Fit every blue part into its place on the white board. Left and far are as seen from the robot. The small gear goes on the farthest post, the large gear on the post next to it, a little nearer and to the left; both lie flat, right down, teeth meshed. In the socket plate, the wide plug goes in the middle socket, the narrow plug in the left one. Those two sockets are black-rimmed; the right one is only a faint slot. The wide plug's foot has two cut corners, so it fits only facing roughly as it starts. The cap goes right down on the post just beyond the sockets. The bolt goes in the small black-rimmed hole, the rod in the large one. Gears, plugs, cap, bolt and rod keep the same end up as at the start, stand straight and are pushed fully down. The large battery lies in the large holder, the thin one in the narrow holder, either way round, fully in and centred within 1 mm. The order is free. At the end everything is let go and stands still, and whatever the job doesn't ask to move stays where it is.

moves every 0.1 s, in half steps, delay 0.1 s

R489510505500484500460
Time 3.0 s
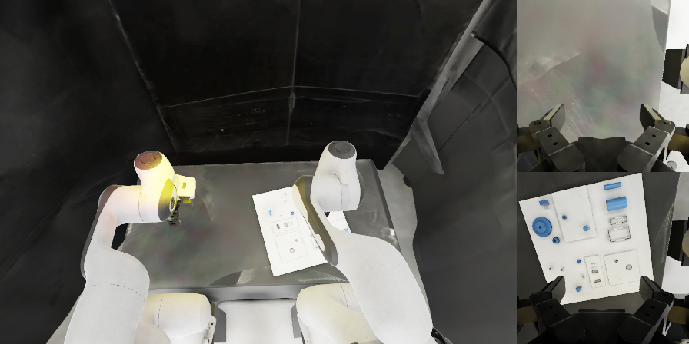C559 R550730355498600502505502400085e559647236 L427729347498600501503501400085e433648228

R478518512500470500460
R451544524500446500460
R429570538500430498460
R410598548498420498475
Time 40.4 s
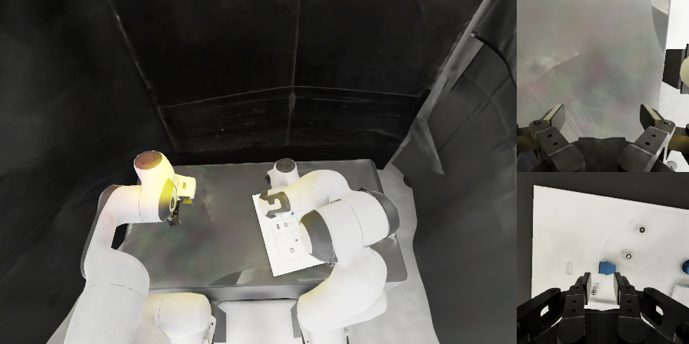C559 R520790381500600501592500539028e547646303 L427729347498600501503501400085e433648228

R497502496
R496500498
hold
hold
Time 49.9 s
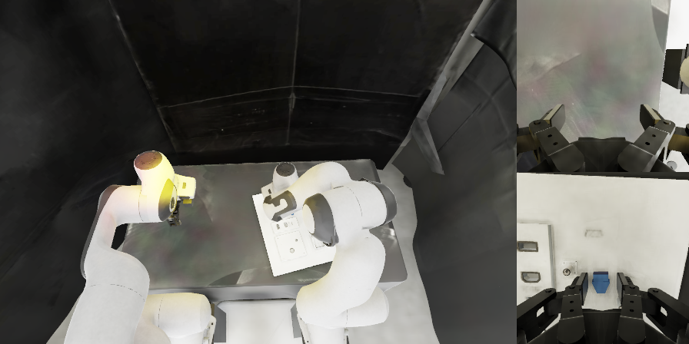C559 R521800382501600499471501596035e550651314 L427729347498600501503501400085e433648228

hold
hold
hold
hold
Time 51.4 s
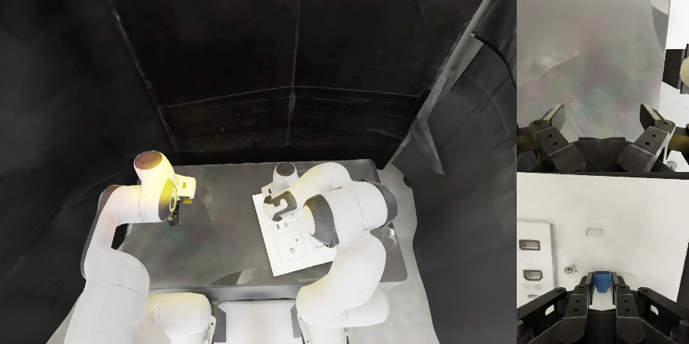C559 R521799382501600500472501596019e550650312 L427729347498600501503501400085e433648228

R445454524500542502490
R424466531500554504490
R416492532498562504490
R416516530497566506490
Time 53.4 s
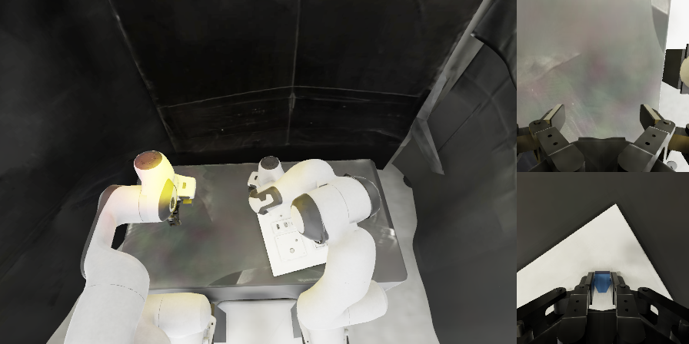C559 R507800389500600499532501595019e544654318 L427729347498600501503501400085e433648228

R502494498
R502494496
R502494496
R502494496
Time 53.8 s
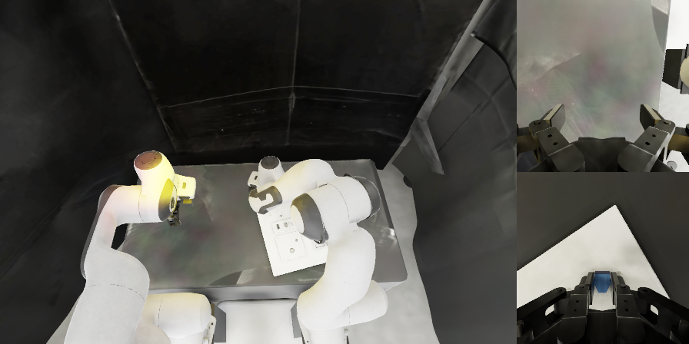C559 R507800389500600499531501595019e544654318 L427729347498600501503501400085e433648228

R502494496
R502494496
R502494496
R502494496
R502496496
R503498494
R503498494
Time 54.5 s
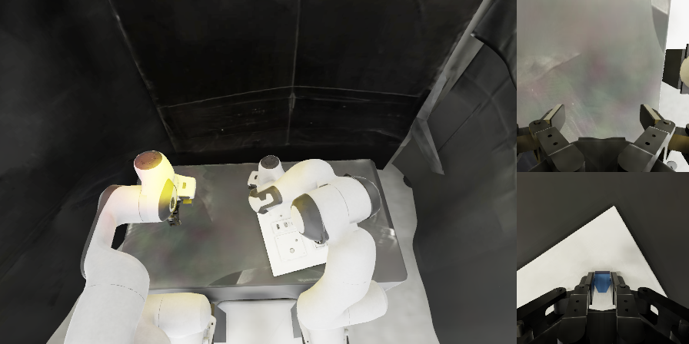C559 R507799389500600499531501595019e544654317 L427729347498600501503501400085e433648228

R503500494
R502500496
hold
hold
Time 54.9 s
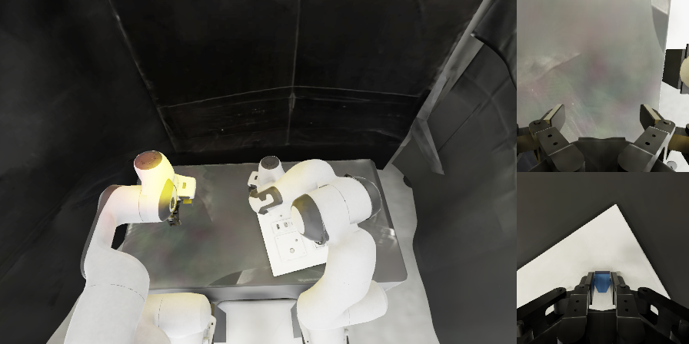C559 R507799389500600499531501595019e544654317 L427729347498600501503501400085e433648228

R500502500
R500504500
R500506500
R500506500
R500508500
R500508502
R500506502
R500506502
R500506504
R500506504
R500506504
R500506504
R500506504
R500506504
R498506504
R498506504
R498504504
R498502504
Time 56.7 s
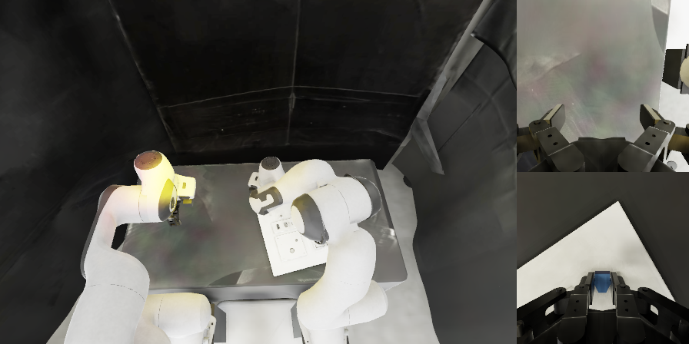C559 R507800388500600499531501595019e544654317 L427729347498600501503501400085e433648228

R498500504
R500498504
R500498504
hold
hold
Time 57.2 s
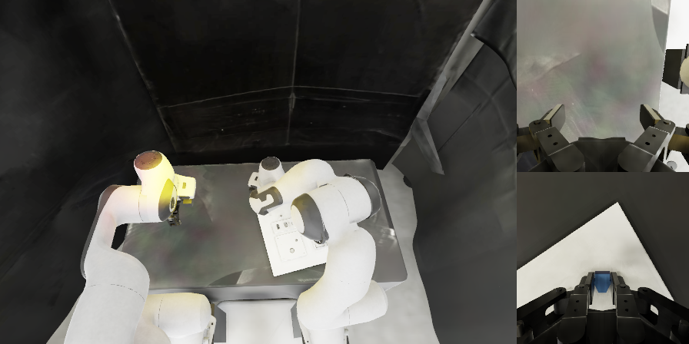C559 R507800388500600499531501595019e544654318 L427729347498600501503501400085e433648228

hold
hold
R500500500500500500516
R500500500500500500516
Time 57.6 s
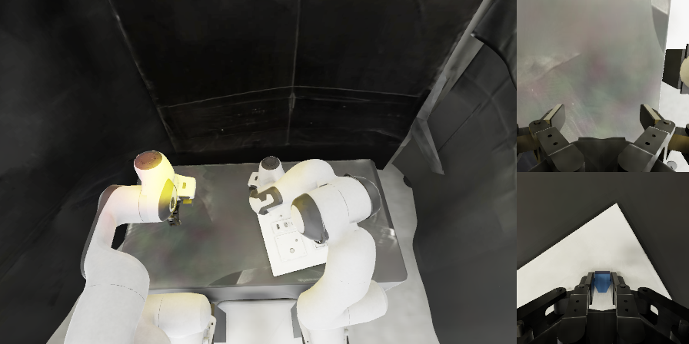C559 R507800388500600499531501595019e544654318 L427729347498600501503501400085e433648228

R500500500500500500516
R500500500500500500510
R500492500
R500484498
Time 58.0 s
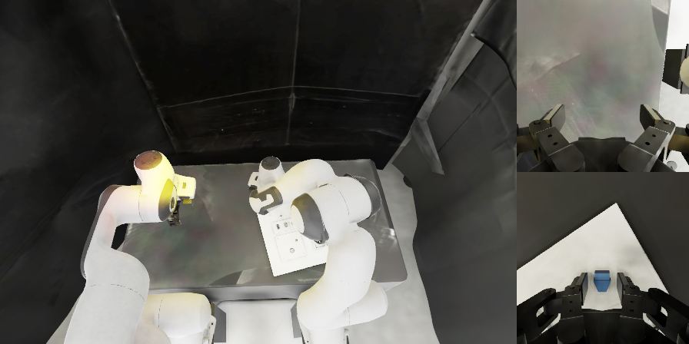C559 R507800389500600499531501595035e544654318 L427729347498600501503501400085e433648228

R500470498
R500458496
R501452494
R503450490
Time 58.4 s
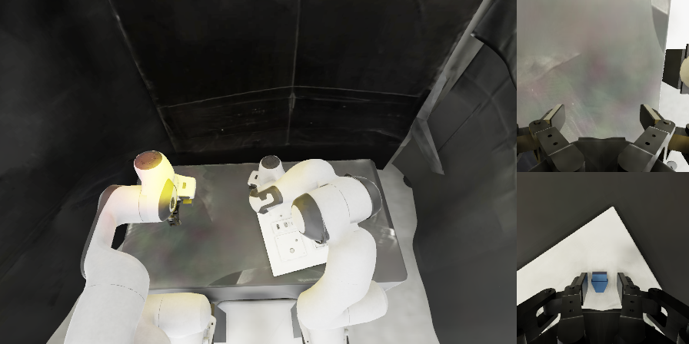C559 R506798390499600500532500595035e544654317 L427729347498600501503501400085e433648228

R503458488
R504468486
R504478484
R504484484
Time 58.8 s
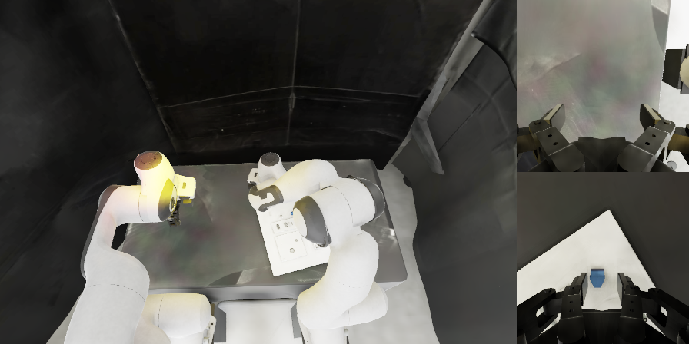C559 R506795390500600500531500595035e545653315 L427729347498600501503501400085e433648228

R504484482
R504484484
R502486486
R501490490
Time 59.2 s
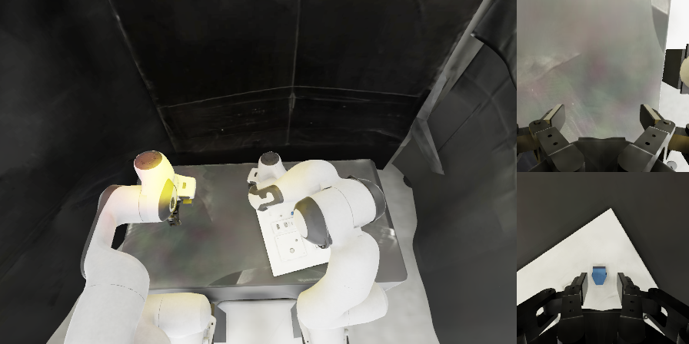C559 R507793389500600499532501595035e545652314 L427729347498600501503501400085e433648228

R501496492
hold
R500504500
R500504502
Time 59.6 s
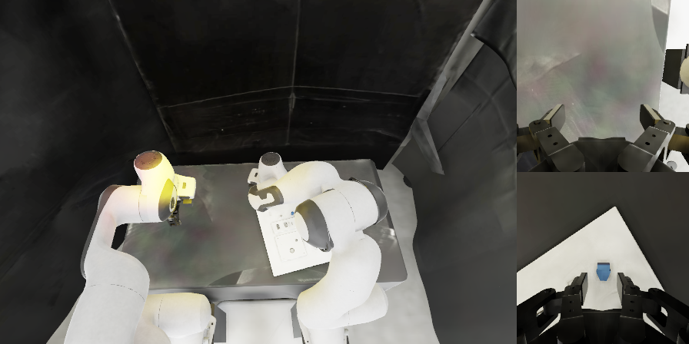C559 R507792388500600499531501595035e545651312 L427729347498600501503501400085e433648228

R500504504
R498504504
R498504504
R498504504
R498504504
R498504504
R498504504
R498504504
R498504504
R498504504
R498504504
R498504504
R498502504
R500502504
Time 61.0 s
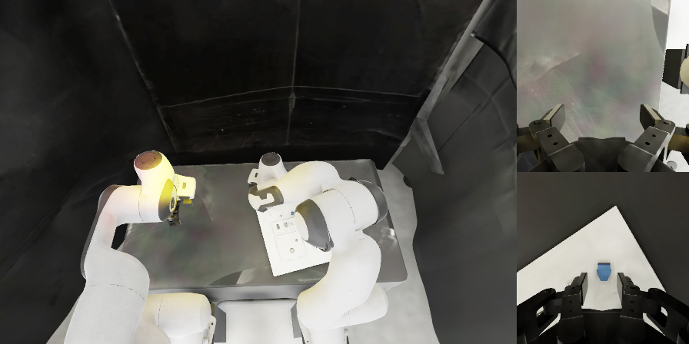C559 R507793388500600499531501595035e545651312 L427729347498600501503501400085e433648228

R500500504
hold
hold
hold
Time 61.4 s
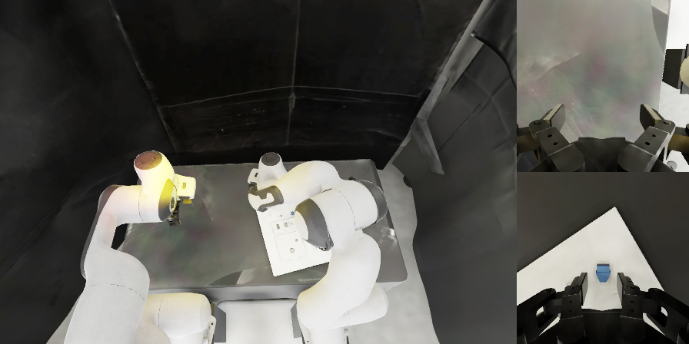C559 R507793388500600499531501595035e545651313 L427729347498600501503501400085e433648228

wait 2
R502502500505500513500
R502504498509500525500
R506506497515500544500
R516510488520502555500
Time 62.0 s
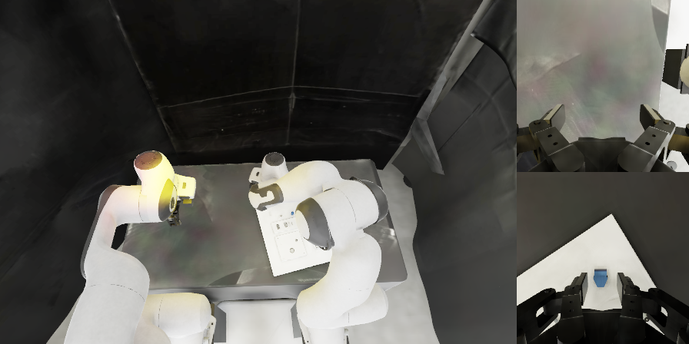C559 R505793390488599503532501595035e549651314 L427729347498600501503501400085e433648228

R518512484520500555500
R520508484517500542500
R512510485515500542500
R501504492512502534500
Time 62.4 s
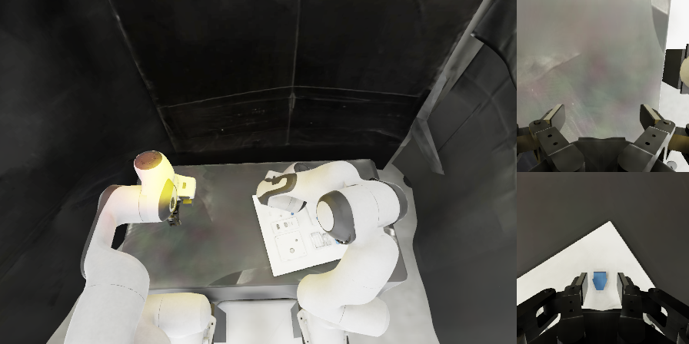C559 R509794389463592512532501595035e564653316 L427729347498600501503501400085e433648228

R493506491515500544500
R491506491517500556500
R487508488522500567500
R485506492523502577500
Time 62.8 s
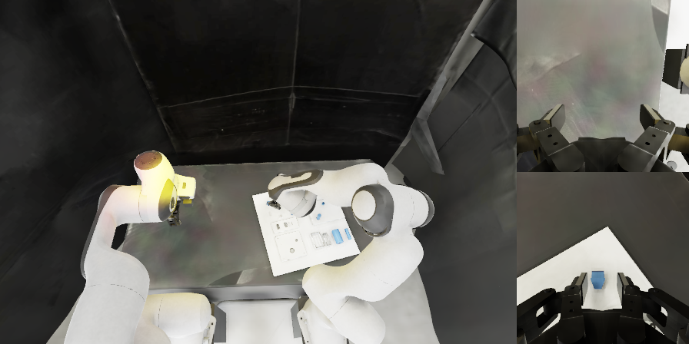C559 R510794389445581519532500595035e588665318 L427729347498600501503501400085e433648228

R478502497519502563500
R470496498513500544500
R466490498509500523500
R466488496505496507500e518534502
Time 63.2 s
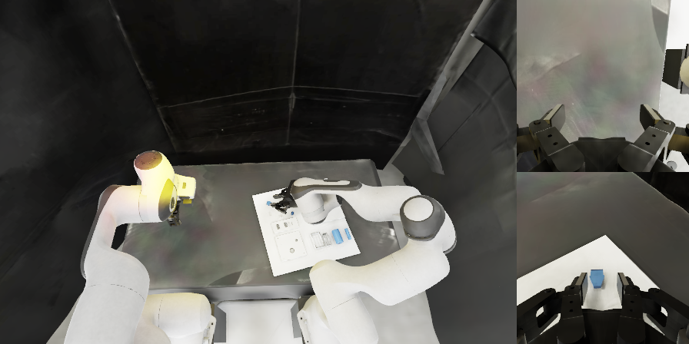C559 R511796389426562526535503594035e615687316 L427729347498600501503501400085e433648228

R472488495504494498500
R481492490500494496500
R490504483
R496508481
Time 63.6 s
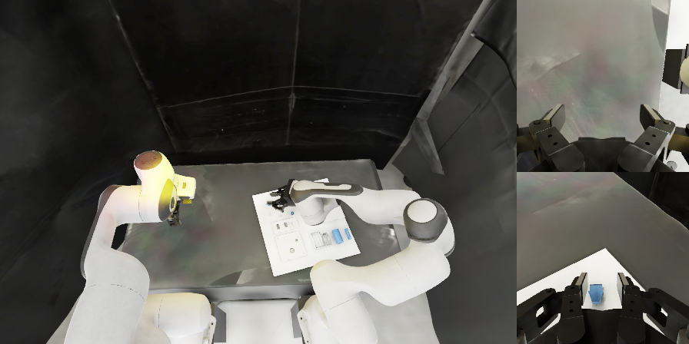C559 R507793390424560526533500594035e617691316 L427729347498600501503501400085e433648228

R504508486
R507508491
R508506497
R506504499
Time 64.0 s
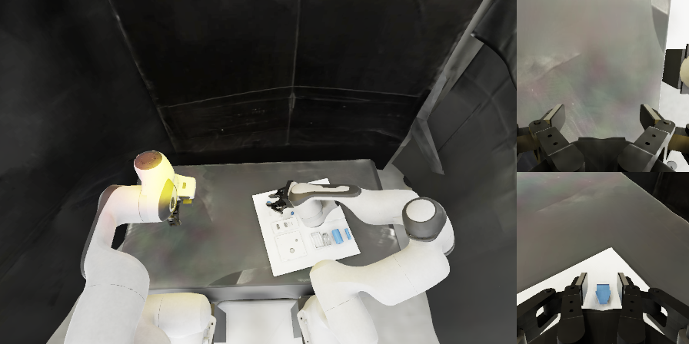C559 R507794388425562525532501595035e617690316 L427729347498600501503501400085e433648228

hold
hold
hold
hold
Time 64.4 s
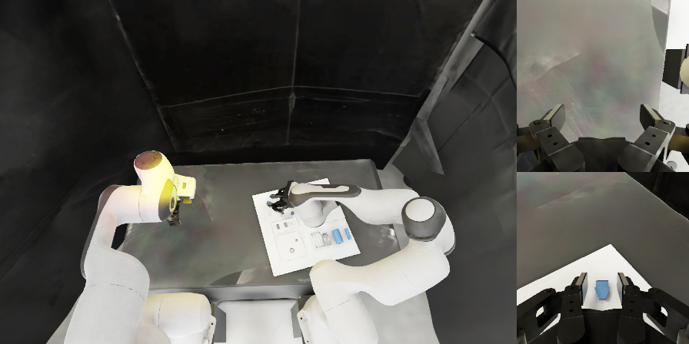C559 R508795388426563525532500595035e616689316 L427729347498600501503501400085e433648228

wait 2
R498506502
R498512502
R498510502
R496514503
R495514507
R495512509
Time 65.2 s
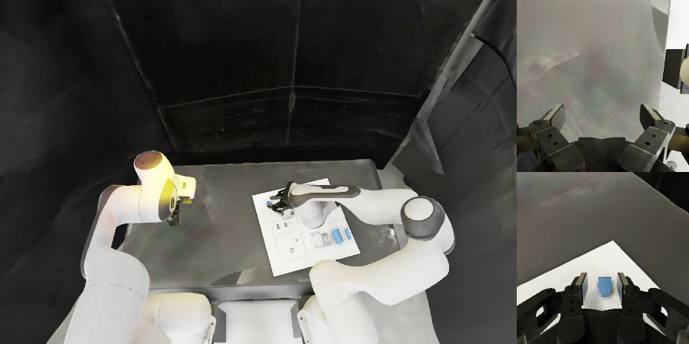C559 R508796387426563524532501595035e616689317 L427729347498600501503501400085e433648228

R495512511e513536506
R494512513503502504500e515540506
R494514513501504506500
R493512511501504506500
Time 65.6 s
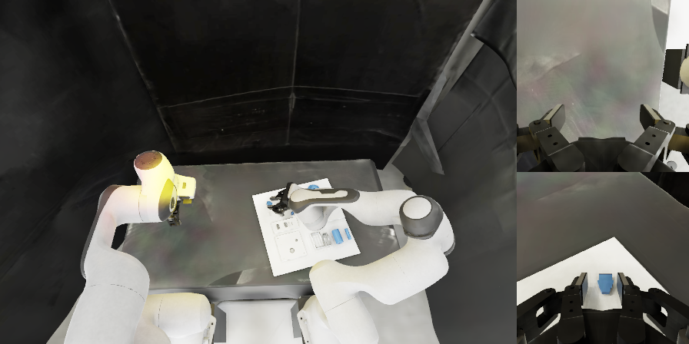C559 R509798387427564523531500595035e616690317 L427729347498600501503501400085e433648228

R490506513503504508500
R488502515503504508500
R490500517503504508500
R490500517503506506500
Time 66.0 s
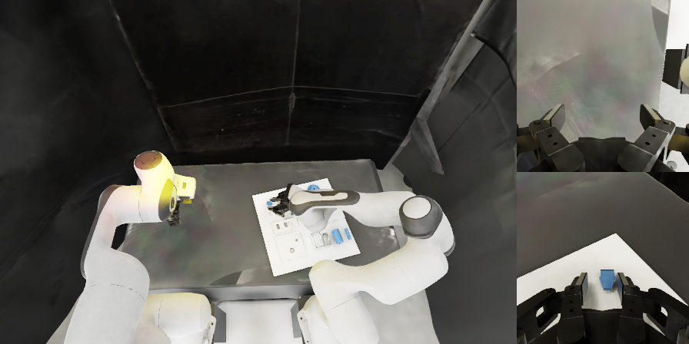C559 R509799386427564523530501595035e617691317 L427729347498600501503501400085e433648228

R492500517503506506500
R490500515503504506500
R491500511501502506500
R495500507
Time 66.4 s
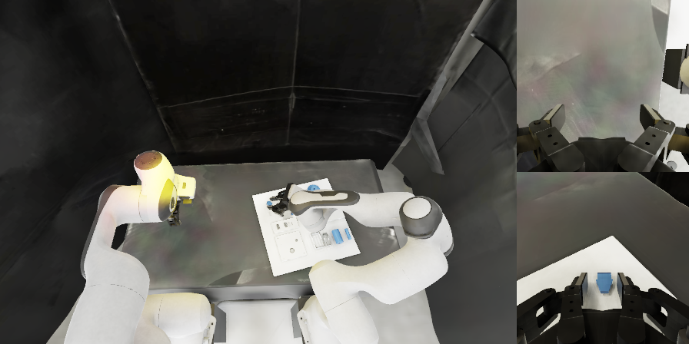C559 R508799388426563525532501595035e617693318 L427729347498600501503501400085e433648228

hold
hold
R504500498
R504500497
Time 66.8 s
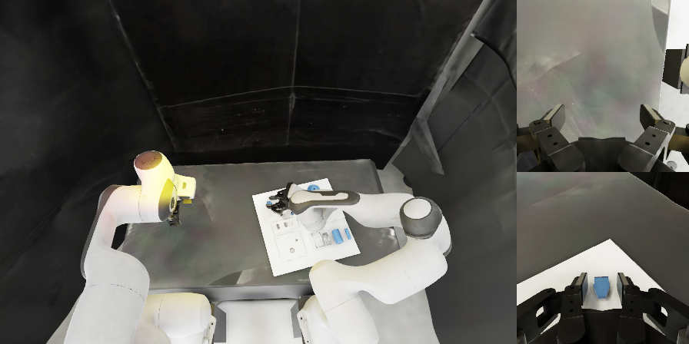C559 R507799389425561525533502594035e618696318 L427729347498600501503501400085e433648228

R504500497
R504500497
R504500497
R504500497
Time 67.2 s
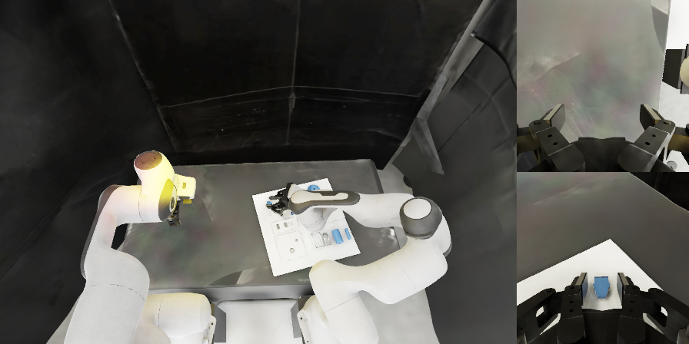C559 R507799389425561525533501595035e618696318 L427729347498600501503501400085e433648228

R504500497
R504500497
R504500497
R504500497
R502498496
R502498496
R502498496
R502498496
R500498496
R498498496
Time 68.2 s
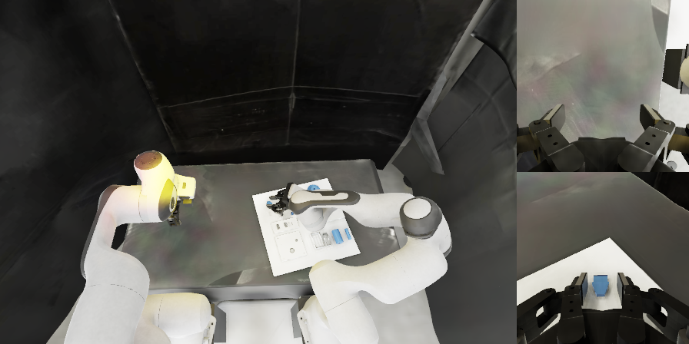C559 R508799389425562526533500595035e618696318 L427729347498600501503501400085e433648228

R498498496
hold
hold
hold
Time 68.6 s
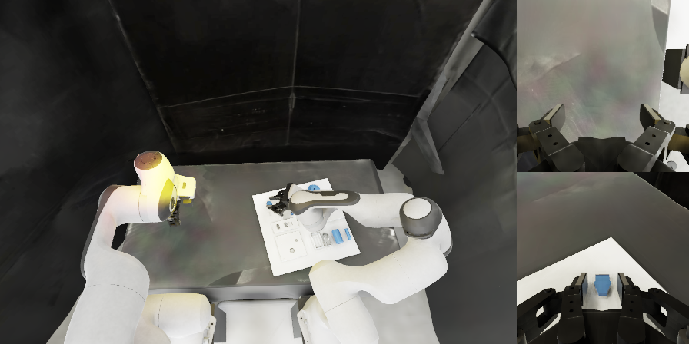C559 R508799388426562525532500595035e618695318 L427729347498600501503501400085e433648228

hold
R500500500500500500465
R500500500500500500465
R500500500500500500465
R500500500500500500480
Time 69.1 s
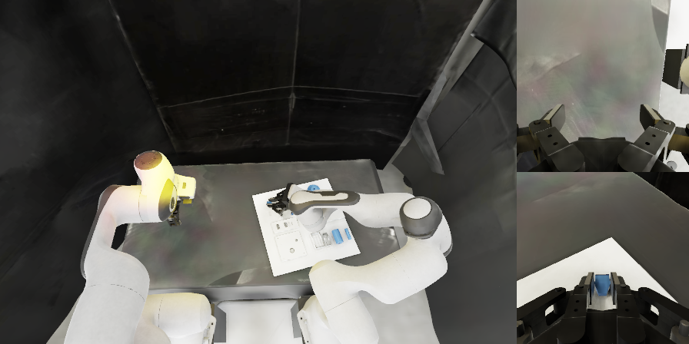C559 R508799388425562525532500595020e618695318 L427729347498600501503501400085e433648228

R500500500500500500481
R500500500500500500481
R500494500
R500488500
R500480500
R500472500
R500468498496498483490
R502466496492496469490
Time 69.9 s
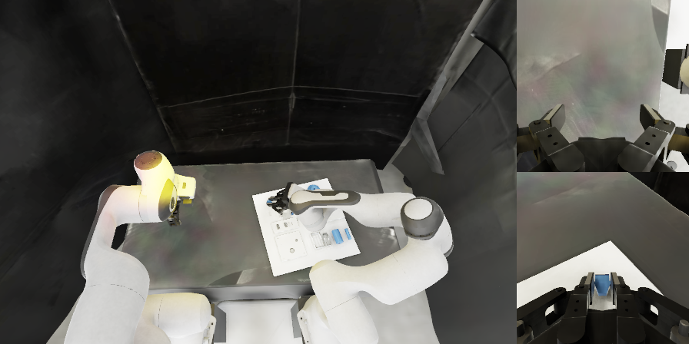C559 R508797389426562526532499595019e616692317 L427729347498600501503501400085e433648228

R499460492487490442490
R497456490485486422490
R497462494488488428490
R491460493492488416490
